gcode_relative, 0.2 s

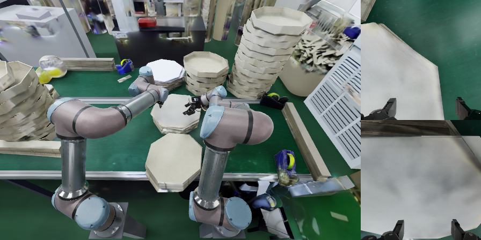R 663 -97 138, 15 71 -69, -98 21 0, 72. L 706 124 131, 5 -7 -100, 33 94 -5, 88. Camera -116 -54 970, 63 -1 -77, 0 -100 1

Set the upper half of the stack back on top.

T1 G91 G1 X-11.3 Y-4.8 Z0.1 A0.6 B-0.1 C0.6 S72.4
T2 G91 G1 X-10.4 Y2.5 Z-0.8 A-1.3 B-0.9 C-1.9 S87.6
